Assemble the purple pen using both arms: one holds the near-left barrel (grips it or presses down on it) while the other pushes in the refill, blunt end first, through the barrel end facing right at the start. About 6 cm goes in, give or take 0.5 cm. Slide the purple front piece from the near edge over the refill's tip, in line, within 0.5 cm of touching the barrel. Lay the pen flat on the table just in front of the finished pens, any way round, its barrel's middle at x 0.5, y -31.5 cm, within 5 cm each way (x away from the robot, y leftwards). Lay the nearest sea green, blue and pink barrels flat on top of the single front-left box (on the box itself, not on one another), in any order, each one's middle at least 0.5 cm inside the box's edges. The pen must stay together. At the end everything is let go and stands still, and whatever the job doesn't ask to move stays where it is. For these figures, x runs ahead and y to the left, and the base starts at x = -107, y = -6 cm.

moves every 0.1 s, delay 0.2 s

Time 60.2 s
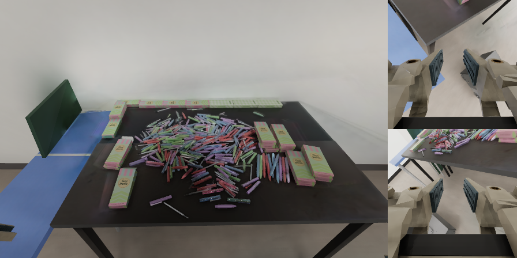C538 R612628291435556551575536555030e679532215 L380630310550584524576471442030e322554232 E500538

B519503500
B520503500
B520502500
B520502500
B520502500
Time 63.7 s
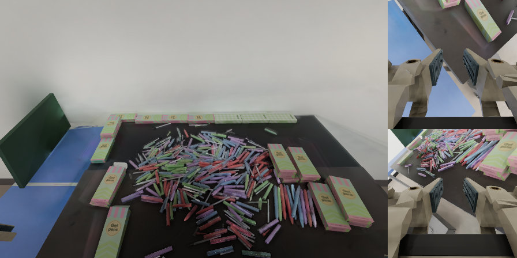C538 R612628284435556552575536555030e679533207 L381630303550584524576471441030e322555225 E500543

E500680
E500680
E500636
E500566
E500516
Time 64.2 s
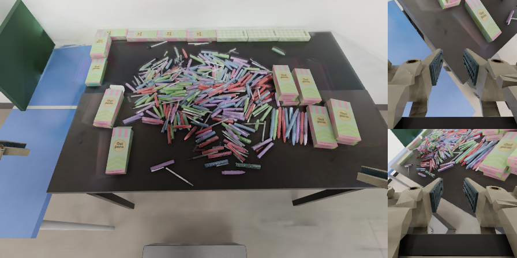C560 R610620281435556551575536555030e677524204 L378622300550584524576471441030e320546222 E500564

hold
hold
Re500500500
Re500499501
R499499500499499499500e499497503
R498498500498497499500e498494505
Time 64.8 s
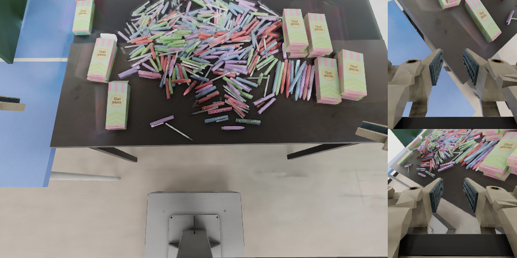C574 R608617283435556552575536555030e675521207 L377619303550584524576471441030e319543225 E500574

R498497500498497499500e497492506
R498497499498497497500e496490507
R497496499498496497500e495488509
R497496499497495497500e495487511
R496497499496495496500e494486512
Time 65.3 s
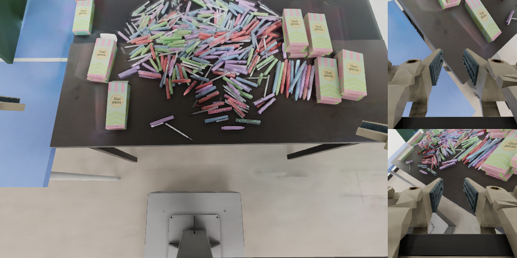C574 R607615283434560546573536558030e674517210 L377619303550583524576471441030e319543225 E500574

R495497498495495496500e493486514
R494497496495494496500e491485516
R493499496495493495500e490485517
R492500495494492494500e489485519
R492501494493492493500e487484520
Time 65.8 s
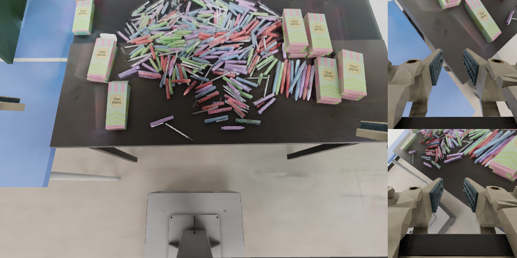C574 R604614282435568533569536563030e670509218 L377619303550583524576471441030e319543225 E500574

R492502493493492492500e486484522
R492503492493492492500e485486522
R492505491492492491500e484487524
R493506491492492491500e482488526
R493507491492491490500e480489527
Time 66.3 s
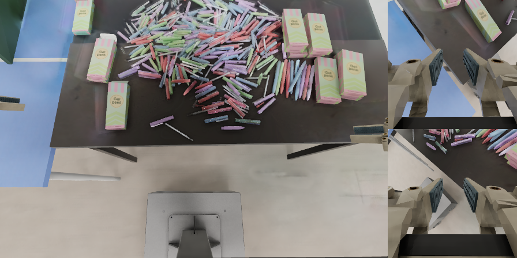C574 R600615277442581513565535568030e662502229 L377619303550583524576471441030e319543225 E500574

R494508491492492489500e479491527
R495509492493492488500e478492527
R495510492494491488500e476494528
R495510494495491488500e475495528
R495511496496493487500e475498527
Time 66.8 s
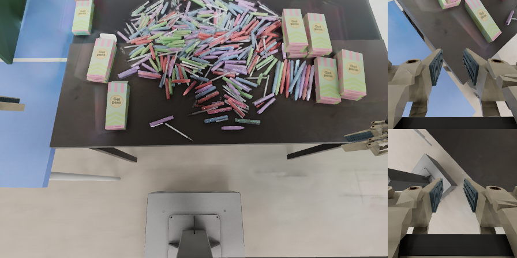C574 R597619273460591494561532573030e651497243 L377619303550583524576471441030e319543224 E500574

R495511497496493487500e474500527
R494511500497493488500e473502527
R492511503499493489500e472504526
R490512504501493489500e471505525
R487512507502493489500e471507524
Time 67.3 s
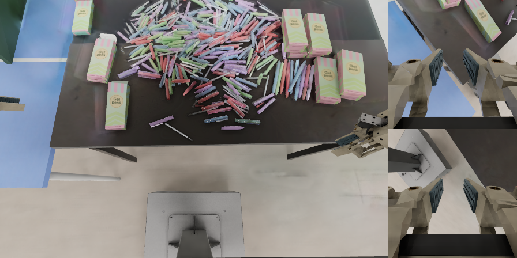C574 R595625272484597484557522579030e637497258 L377619303550583524576471441030e319543224 E500574

R483511509503494491500e471509523
R480512510504495493500e471510521
R476512511505495494500e471512520
R472511512506495496500e471513518
R467511512507495498500e471514516
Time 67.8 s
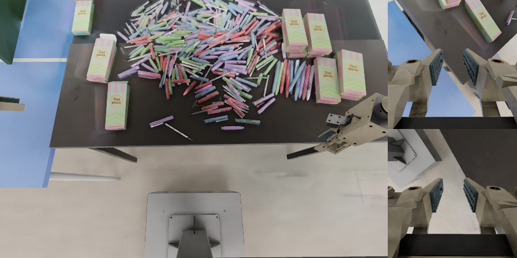C574 R587632277503600491552507585030e621502269 L377619303550583524576471441030e319543224 E500574

R463511512507496499500e471515515
R458510511507496501500e471516514
R455508509507497503500e473516512
R452507507507498504500e473516510
R450506504506499505500e474516508
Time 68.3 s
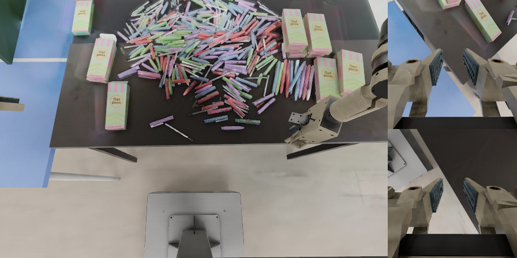C574 R567637284504600505546494589030e606509277 L377619303550583524576471441030e319543224 E500574

R448505502505499507500e475516507
R447503500505500508500e477515506
R449501498505501508500e478515504
R448500496504500509500e479514503
R449498494503501510500e480513502
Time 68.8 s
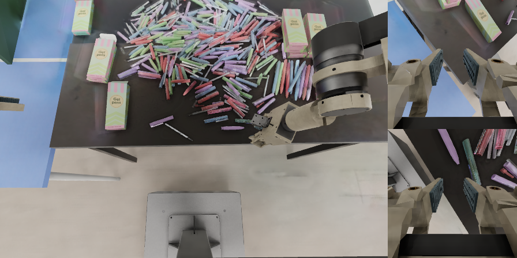C574 R540639286492598517547489588030e594517280 L377619303550583524576471441030e319543224 E500574

R451496493502502510500e482513501
R455495492501501509500e484512501
R458494492501501508500e485511500
R461494492501502508500e486510500
R465494491500502508500e488509499
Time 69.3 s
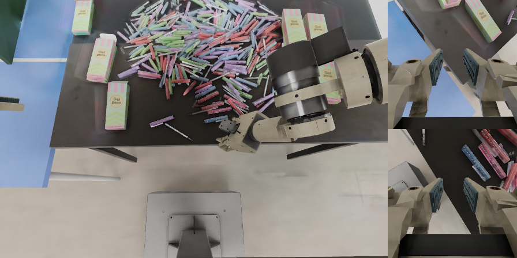C574 R516636284477595522551493586030e585523281 L377619303550583524576471441030e319543224 E500574

R470494492500501507500e490507499
R474494493500501506500e492506499
R480495494499501505500e494505499
R485496495499501504500e496503500
R491498496e497502500
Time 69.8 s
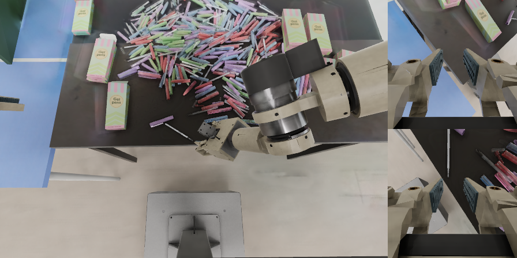C574 R503634281467592523553498585030e580526281 L377619303550583524576471441030e319543224 E500574

R495499497e498502500
R497499498
R497499498
R497500498
R497500499
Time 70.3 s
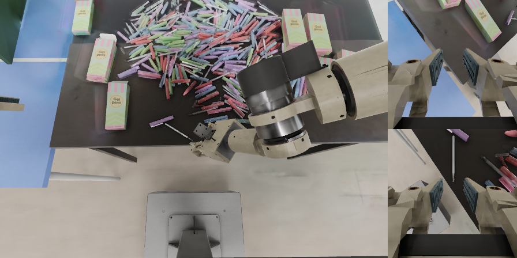C574 R500633280466591523554499584030e579527281 L377619303550583524576471441030e319543224 E500574

hold
hold
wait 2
R496503503500500500487
R492506506500500500487
R491507506500500500491
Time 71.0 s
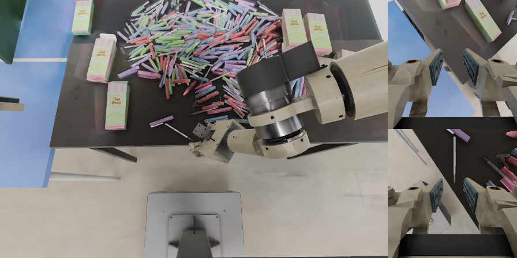C574 R499634280465591523554500584027e578528281 L377619303550583524576471441030e319543224 E500574

R491507506
R494504504
R494505504
R492508506e492504498
R491509506e492505498
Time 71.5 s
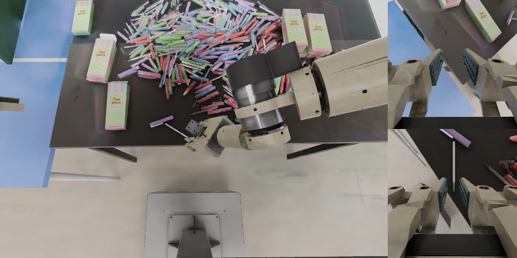C574 R495637284465591523554500584018e576532281 L377619303550583524576471441030e319543224 E500574

R494506505
R496508503
R495511504
R496509503
R498507501
